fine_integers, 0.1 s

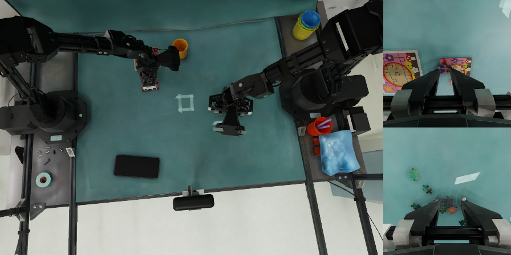R -35 -158 14, 0 1 -100, 21 98 1, 33. L 130 120 17, 0 0 -100, -100 -1 0, 17. Camera -271 -8 861, 21 -1 -98, -10 -100 -1
-3503,-15802,1430,-3336,-31226,-222,3284,13011,11963,1671,22366,-22045,-2,1721

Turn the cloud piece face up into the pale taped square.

-3481,-16252,1237,-3339,-31237,-10,3312,13020,11966,1671,22374,-22040,-8,1342
